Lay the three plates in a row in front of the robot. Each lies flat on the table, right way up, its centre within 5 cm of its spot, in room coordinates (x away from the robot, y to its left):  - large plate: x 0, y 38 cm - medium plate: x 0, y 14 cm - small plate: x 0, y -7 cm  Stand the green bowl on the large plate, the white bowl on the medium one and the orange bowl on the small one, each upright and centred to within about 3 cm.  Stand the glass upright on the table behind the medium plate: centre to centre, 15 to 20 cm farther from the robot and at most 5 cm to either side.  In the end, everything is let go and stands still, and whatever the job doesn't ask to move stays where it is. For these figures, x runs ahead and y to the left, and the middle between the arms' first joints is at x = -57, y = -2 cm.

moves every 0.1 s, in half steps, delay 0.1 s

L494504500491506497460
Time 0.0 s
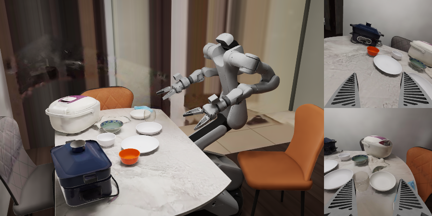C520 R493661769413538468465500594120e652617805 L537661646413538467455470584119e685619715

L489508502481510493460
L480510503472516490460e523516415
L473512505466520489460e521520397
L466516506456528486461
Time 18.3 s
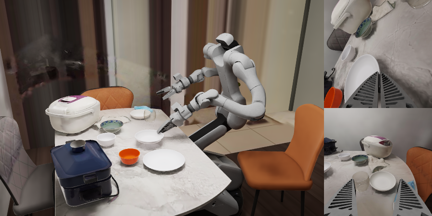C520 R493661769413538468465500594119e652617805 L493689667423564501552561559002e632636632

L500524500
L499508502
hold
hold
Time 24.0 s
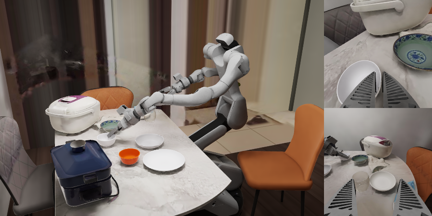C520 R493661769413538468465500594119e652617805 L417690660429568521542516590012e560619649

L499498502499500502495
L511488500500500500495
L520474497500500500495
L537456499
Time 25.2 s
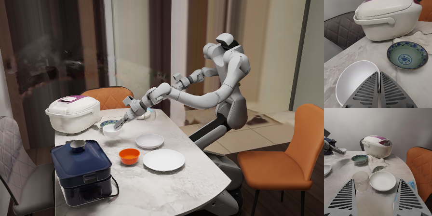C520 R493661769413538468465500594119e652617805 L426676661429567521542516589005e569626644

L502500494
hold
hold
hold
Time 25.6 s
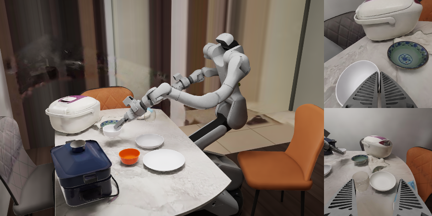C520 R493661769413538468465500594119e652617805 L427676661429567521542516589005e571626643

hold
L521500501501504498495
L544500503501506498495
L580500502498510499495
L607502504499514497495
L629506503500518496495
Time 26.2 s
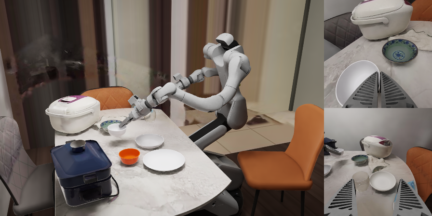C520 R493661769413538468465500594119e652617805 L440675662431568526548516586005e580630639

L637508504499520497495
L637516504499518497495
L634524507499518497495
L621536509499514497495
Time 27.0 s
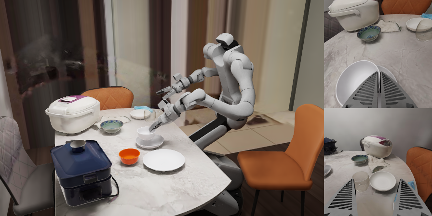C520 R493661769413538468465500594119e652617805 L482683663438569537562515577005e616634629

L516542508
L503522503
L500508504
hold
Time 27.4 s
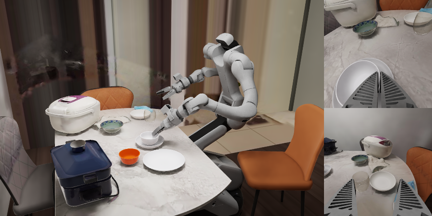C520 R493661769413538468465500594119e652617805 L485689663438569537563515576005e621635630

hold
hold
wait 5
L500500500500500500523
L500500500500500500523
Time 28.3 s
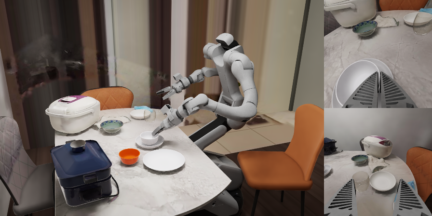C520 R493661769413538468465500594119e652617805 L485689663438569537563515576007e621635630

L507484498500500500519
L512468496
L518458492
L522458491
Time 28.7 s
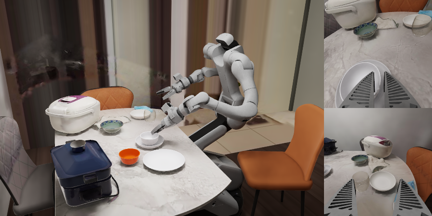C520 R493661769413538468465500594119e652617805 L486685663438569537563515576026e622634629

L534448483e528466476
L545440476e538456472
L541452470
L535468481
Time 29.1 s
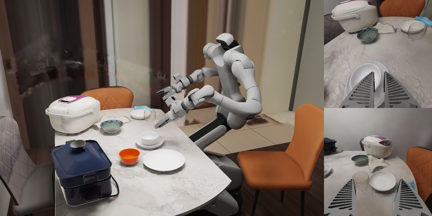C520 R493661769413538468465500594119e652617805 L492674659437568537563515576026e627629626

L520486492
L510496497
L504500500
hold
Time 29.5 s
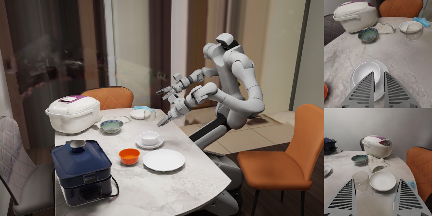C520 R493661769413538468465500594119e652617805 L495671658438569537563515576026e629627625

hold
L501498520503500499540
L498494540504502501540
L491490576509506503540
L488488600511506504540
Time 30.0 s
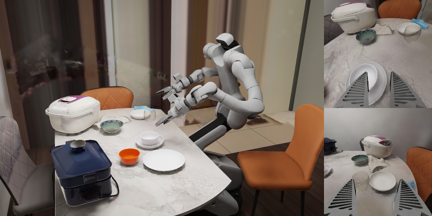C520 R493661769413538468465500594119e652617805 L495670663438568539564514576067e628628626

L486486618513508505540e471526515
L485484627515508506531e465528519
L483490626515508506516
L483492632515508506507
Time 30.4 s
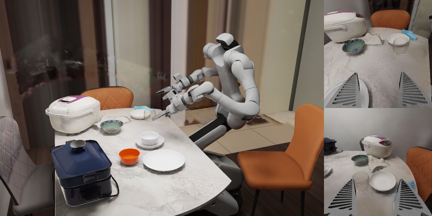C520 R493661769413538468465500594119e652617805 L493669690439561550568508573117e622635631

L482498630515508506500
L480502627515508506500
L483504615513508505500
L483506603513506505500
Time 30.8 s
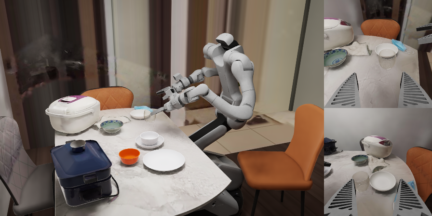C520 R493661769413538468465500594119e652617805 L491670714441555559572503569118e616642638

L484504573509504505500
L490504550506502502500
L494502523
L493500506
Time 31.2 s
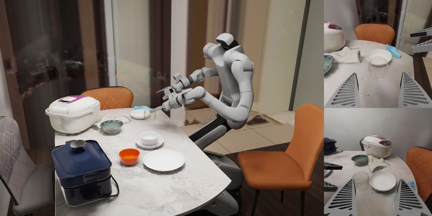C520 R493661769413538468465500594119e652617805 L489671727442551564574500567118e613647643

L495502496
L497502497
hold
L497500497
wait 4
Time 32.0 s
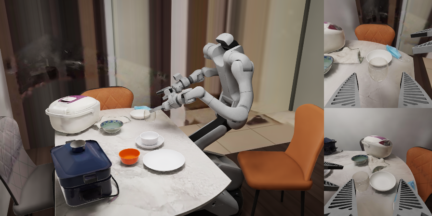C520 R493661769413538468465500594119e652617805 L489671727442550564574500567118e612647644

hold
L487514512
L474528524
L461536535
L453540540
L456534539
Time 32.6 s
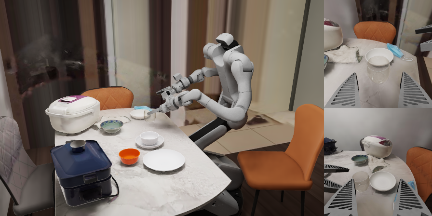C520 R493661769413538468465500594119e652617805 L484679733442551563574500568118e608648647

L460528534
L468522529
L472520528
L476516525
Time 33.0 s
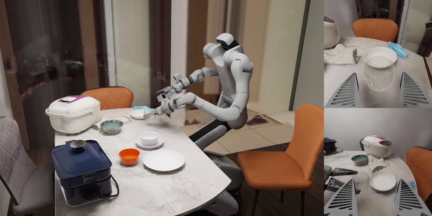C520 R493661769413538468465500594119e652617805 L476686740442551563574500568118e602650652

L476514523
L484506513
L493498506
L497496501
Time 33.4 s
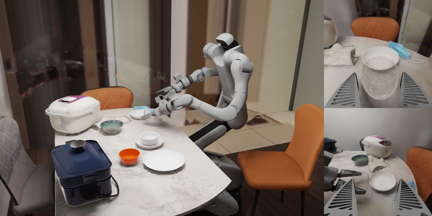C520 R493661769413538468465500594119e652617805 L474688742442551563574500568118e599650654

L499496502
L499496502
L499496502
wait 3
L500498500500500500493
L500498500500500500493
L500500500500500500486
L500500500500500500486
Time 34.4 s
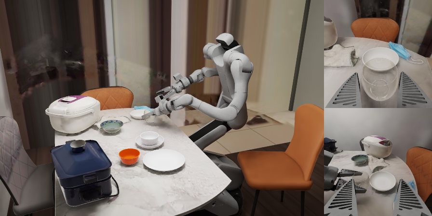C520 R493661769413538468465500594119e652617805 L473688743442551564574500567109e599650654

L500500500500500500486
L500498500500500500486
L496484488500500500493
L493470478500500500493
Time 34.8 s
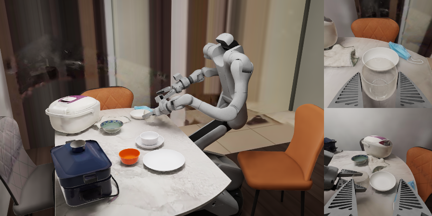C520 R493661769413538468465500594119e652617805 L473687742442551564574500567099e599650654

L487448465500500500493
L486438458
L484444462
L489458472
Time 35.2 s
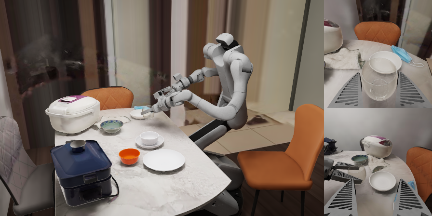C520 R493661769413538468465500594119e652617805 L471678736442551563574500568099e596648650

L496478488
L498490495
hold
hold
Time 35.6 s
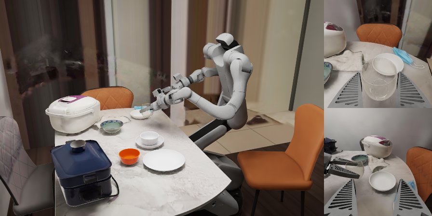C520 R493661769413538468465500594119e652617805 L470674733442551563574501568099e595646649

hold
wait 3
L493500478502498501490
L486500456502494501490
L473502424500490500490
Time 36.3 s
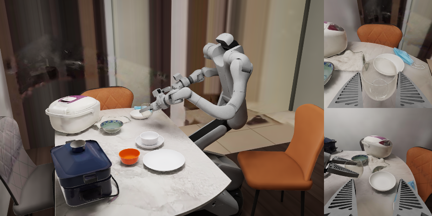C520 R493661769413538468465500594119e652617805 L468674729440550563572500569099e596645647

L465502404500486500490
L457500381497484501490
L457500375500484500490
L453500369500482500490
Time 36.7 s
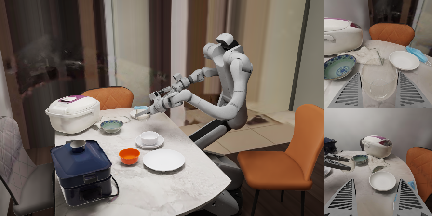C520 R493661769413538468465500594119e652617805 L462674710435550557566500575099e597643643

L453500369499482502490
L454500372499484502490
L453500369500484500490
L451498369500482500490
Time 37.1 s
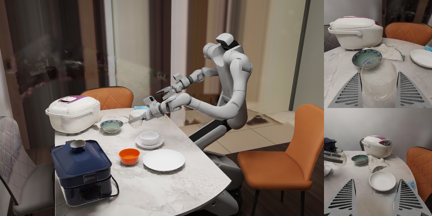C520 R493661769413538468465500594119e652617805 L453674683428550548556500583099e597640639

L451494369499482502490
L452500376499484502490
L454506378497486501490
L458518388497488501490
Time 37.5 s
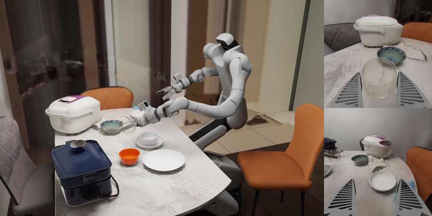C520 R493661769413538468465500594119e652617805 L444675658423550540546500589099e592634635

L462528396499490502490
L470540420
L476544444
L486540474
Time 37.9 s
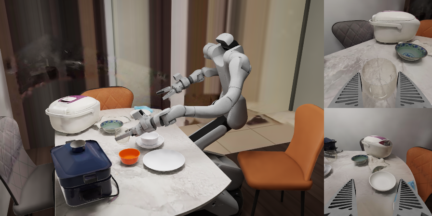C520 R493661769413538468465500594119e652617805 L437682640421550535541500591099e586629633

L493532489
L497520501
L499508504
hold
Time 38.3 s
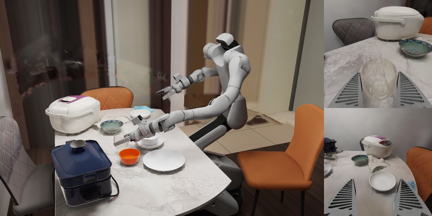C520 R493661769413538468465500594119e652617805 L436687637421550535540500591099e583627633

hold
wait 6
L501500498498500499520
L501500498500500500520
L501500496501498498515
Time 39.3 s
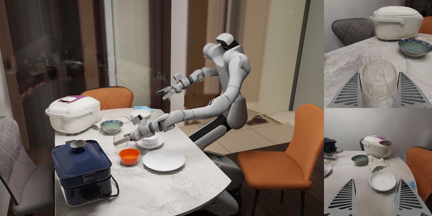C520 R493661769413538468465500594119e652617805 L436687638421550535541501591109e583627633

hold
L513492494
L524484488
L533482487
